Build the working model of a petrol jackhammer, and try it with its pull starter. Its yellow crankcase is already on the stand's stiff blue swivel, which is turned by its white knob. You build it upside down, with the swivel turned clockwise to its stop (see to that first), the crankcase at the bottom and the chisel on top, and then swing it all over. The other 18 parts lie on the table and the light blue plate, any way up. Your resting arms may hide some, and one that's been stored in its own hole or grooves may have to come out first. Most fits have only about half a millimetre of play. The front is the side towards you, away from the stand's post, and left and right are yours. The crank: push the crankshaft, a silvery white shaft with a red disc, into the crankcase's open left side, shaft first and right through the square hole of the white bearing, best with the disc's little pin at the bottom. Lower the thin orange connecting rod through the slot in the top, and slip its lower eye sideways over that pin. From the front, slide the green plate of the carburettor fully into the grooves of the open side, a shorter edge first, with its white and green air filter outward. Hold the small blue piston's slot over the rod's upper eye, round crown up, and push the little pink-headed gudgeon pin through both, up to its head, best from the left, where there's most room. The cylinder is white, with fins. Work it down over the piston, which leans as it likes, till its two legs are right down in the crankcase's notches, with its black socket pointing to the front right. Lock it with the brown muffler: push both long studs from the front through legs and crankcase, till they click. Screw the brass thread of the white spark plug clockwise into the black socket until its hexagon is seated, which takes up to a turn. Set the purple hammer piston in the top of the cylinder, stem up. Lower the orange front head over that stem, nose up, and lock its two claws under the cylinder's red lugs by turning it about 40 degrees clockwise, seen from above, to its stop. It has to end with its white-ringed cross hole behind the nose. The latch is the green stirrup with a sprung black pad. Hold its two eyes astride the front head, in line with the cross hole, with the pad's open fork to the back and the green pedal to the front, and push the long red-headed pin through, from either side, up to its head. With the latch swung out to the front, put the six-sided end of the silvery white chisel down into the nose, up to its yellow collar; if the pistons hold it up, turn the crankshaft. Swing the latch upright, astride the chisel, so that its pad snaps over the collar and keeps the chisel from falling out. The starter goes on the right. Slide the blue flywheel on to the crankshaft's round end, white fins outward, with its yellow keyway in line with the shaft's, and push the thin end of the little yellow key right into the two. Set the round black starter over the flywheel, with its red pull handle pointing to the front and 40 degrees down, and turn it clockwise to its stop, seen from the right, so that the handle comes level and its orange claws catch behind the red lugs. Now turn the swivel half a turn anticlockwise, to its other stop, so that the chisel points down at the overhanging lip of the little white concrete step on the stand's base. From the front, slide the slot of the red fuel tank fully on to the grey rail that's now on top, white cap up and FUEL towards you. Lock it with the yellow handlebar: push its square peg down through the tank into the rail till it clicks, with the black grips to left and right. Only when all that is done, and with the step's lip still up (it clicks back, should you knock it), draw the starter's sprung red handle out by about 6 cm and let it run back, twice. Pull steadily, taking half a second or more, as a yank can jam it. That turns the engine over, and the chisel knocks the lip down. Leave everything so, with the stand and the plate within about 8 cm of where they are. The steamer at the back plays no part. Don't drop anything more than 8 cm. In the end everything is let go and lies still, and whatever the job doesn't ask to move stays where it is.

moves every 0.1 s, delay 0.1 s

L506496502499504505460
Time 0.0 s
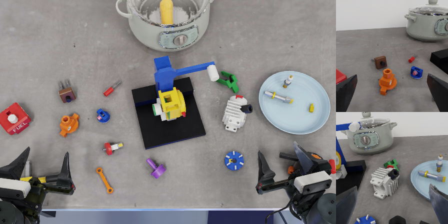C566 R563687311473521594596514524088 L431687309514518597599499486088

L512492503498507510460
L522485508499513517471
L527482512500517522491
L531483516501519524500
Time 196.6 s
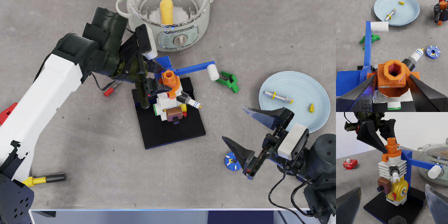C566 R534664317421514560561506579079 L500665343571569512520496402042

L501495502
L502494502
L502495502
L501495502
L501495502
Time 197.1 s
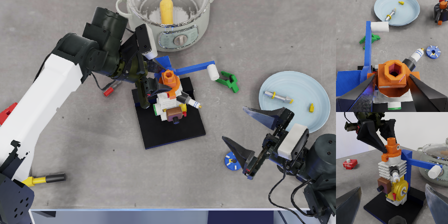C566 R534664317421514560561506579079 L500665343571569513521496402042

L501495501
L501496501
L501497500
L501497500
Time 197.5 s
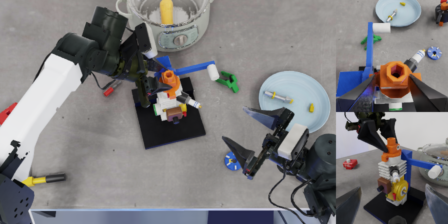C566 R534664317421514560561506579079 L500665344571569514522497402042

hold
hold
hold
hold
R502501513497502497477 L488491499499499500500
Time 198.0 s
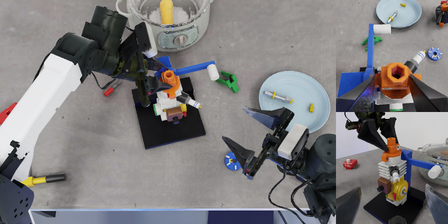C566 R534664317421514560561506579079 L500664344572568514522497402042

R504503526493505494477 L476482498
R504503523494505495487 L479484497
R505506523494505493500 L478502504498496504500
R505508527493504492500 L478519511496493506500
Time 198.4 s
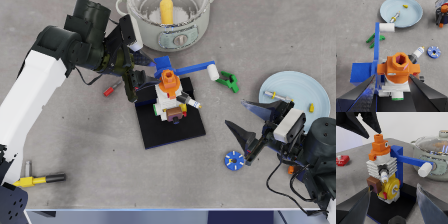C566 R535665324425522562565508576057 L493659344571568516524497403042

R507509532492505490500 L473527516495490508500
R505508520494504493500 L480520513497492506500
R505509518495503493500 L482521512498492506494
R506511523493503492500 L482526514498491506494
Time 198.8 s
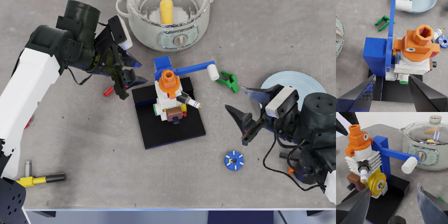C566 R537668334431535564570508571057 L485666348565574519534494406041

R508514528492503490500 L477531517497488508500
R506511518494502492500 L483522514498491506500
R506512516494502492500 L482523512498491506500
R507514520493501491500 L478527512497490506500
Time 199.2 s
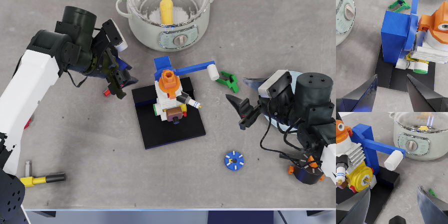C566 R539672343438548562573507568057 L478675352556579524546494411037

R509519524492502489500 L474532513497488507500
R507515516494501492500 L482522510498492505500
R507515514494500492500 L480522510498491506500
R508517517493500492500 L477525509498490507500
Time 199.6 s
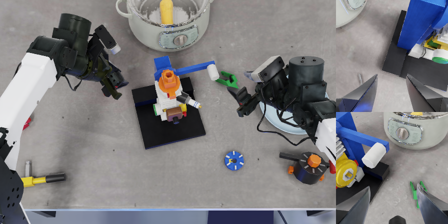C566 R541677350444559558575505566057 L471683355549583526555494417037

R510522520491500490500 L472532509497488508500
R507516512493500493500 L480523507498491506500
R507517510493500492500 L481522507498491505500
R508519512493499491500 L477526507498490506500
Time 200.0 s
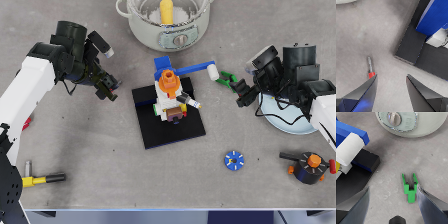C566 R544684356451570552575504566057 L463692357538588529566496425037

R510525515491499490500 L472533506497488507500
R507519509493499493500 L480524505498492506500
R508522509492498492500 L490522507499495504500
R508525510491498492500 L495524508500496503500
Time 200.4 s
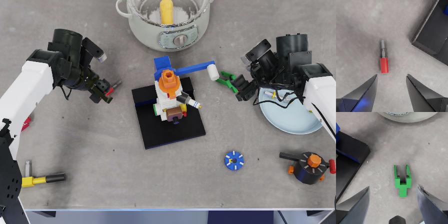C566 R546691361458579545575502566057 L455701359530591530573499432037

R509528510491498491500 L497527506499497502500
R506521505493498493500 L498519505
R502516505496498496500 L499509503
R499515504497499498500 L499504501
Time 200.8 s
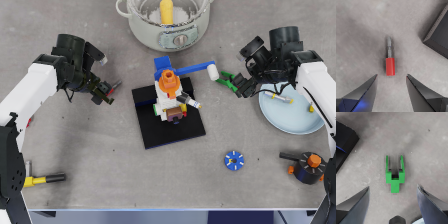C566 R549698364465586538574501567057 L455708361528591530575499434037

R498515504 L498504500
R497511504499499499500 L498504500
R496509505 L498503500
R497509505499499499500 L499503500
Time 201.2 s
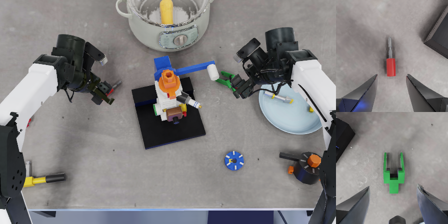C566 R549702365466587536574502567057 L455708361528591530575499434037

R497509504 L499502500
R497509503
R497507502
R498505502
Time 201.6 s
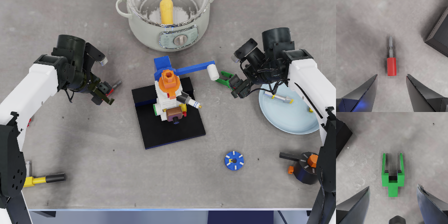C566 R548705366466587535574502568057 L455708361527591530575499434037

R498504501
R498503501
R498503501
R499503500
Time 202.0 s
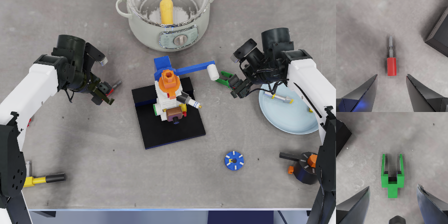C566 R548705367466587535573501568057 L455708361527591530575499434037

R499502500
hold
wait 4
R497507503500499499500 L502508502502499503490
R495514506 L504514504504498505490
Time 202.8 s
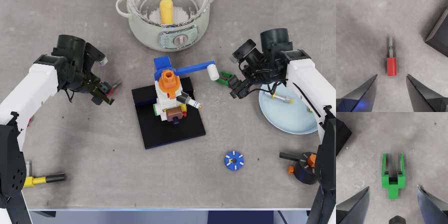C566 R547707367466587535573501568057 L454709361526591531576501435033

R494516506501499499500 L506516505505498505494
R497509504 L505510505504499503500
R498507504 L503507505
R498508503 L503507504
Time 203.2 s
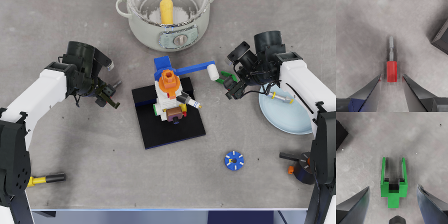C566 R545711369466587535572500569057 L456714362521591535576507436027

R498510502 L503507503
R497508502 L503507503
R498506502 L502505503
R498506502 L503505503
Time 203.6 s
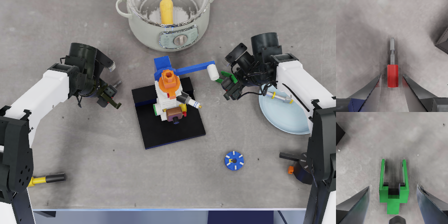C566 R544714370466587535572500570057 L456717363521592534576507436027

R498506502 L503505504
R499505502 L503504503
R500502501 L502501502
L502500501
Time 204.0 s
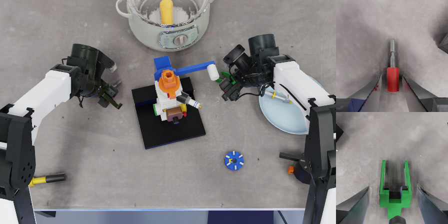C566 R544716370466588535572500570057 L456718364521591535576507436027

R501500501500501500460 L502500501500500500473
R501500501500501500460 L502500501500500500473
R500500500499501500460 L502500500500500500486
R500500500499500500466 L501500499500500500488
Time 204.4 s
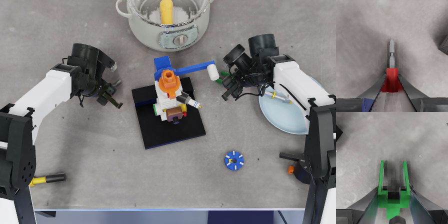C566 R544716370467587535572500569034 L457718364521591535576507436013

R500500499499500500466 L501500500500500500488
R500501499500500500466 L500500500500500500488
hold
hold
